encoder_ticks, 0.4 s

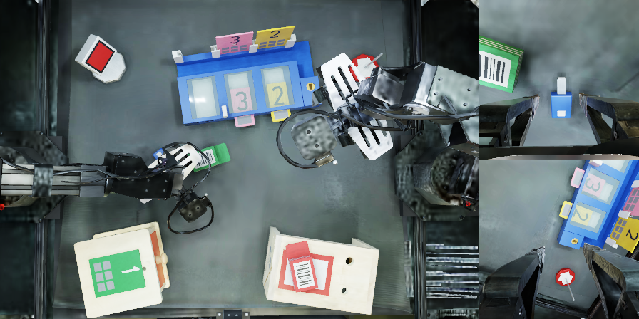R joints -20 -15 13 4 77 -51, 100 -152 253, 2 25 -97, 86 49 15, 42. L joints -2 14 28 12 55 42, 33 150 13, 16 12 -98, -62 79 -1, 47. Camera -1 1 853, 5 -2 -100, 0 -100 2
1819,1874,2201,2093,2921,1473,42,2027,2203,2367,2185,2675,2524,47

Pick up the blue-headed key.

1819,1874,2201,2093,2921,1473,42,2027,2203,2367,2185,2675,2524,14
